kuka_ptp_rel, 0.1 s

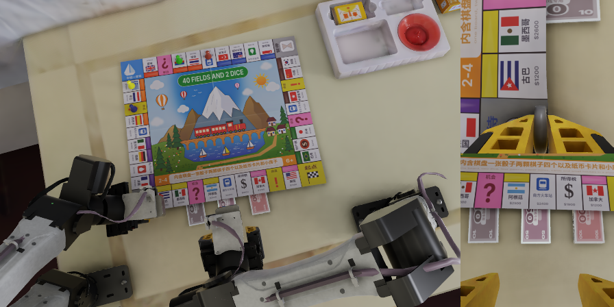R joints 97 120 93 -74 32 104, 40 17 88, 54 -8 -84, -7 -100 5, 59. L joints -30 74 25 -29 27 62, 140 187 21, -5 -48 -88, -100 8 1, 9. Camera 41 -1 813, 22 -3 -98, -24 -97 -3

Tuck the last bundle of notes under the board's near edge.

R: PTP_REL {A1 0.01, A2 -0.08, A3 -0.16, A4 0.17, A5 0.04, A6 -0.07}
R: GRIP(59.8)
L: PTP_REL {A1 0.15, A2 -0.01, A3 0.01, A4 -0.08, A5 0.03, A6 0.16}
L: GRIP(3.9)
